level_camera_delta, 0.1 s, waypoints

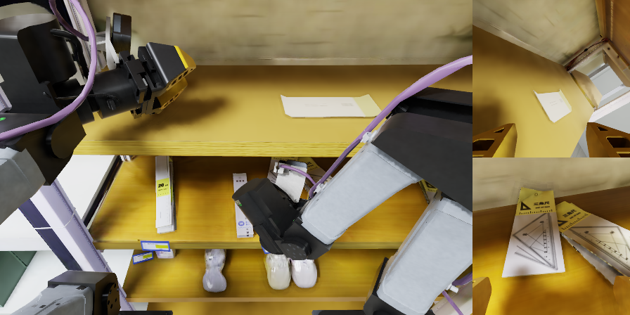R 113 468 428, 27 33 90, 96 0 -29, 85. L -83 176 402, 80 1 60, 39 -77 -50, 45. Camera 526, -1 65 76, 100 1 0

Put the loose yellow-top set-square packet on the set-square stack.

R492514524483490503501 L499500500500500500499
